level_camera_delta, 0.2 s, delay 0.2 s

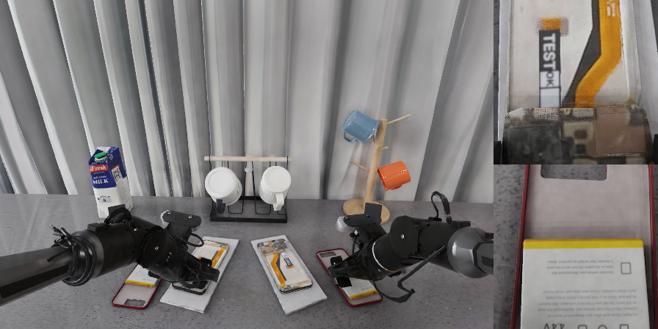R 223 438 464, -14 82 55, 97 -1 25, 82. L -120 433 455, 16 82 55, 96 0 -29, 67. Camera 476, 0 39 92, 100 0 0

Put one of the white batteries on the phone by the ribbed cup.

R504507499500496500491 L500508500500500500494
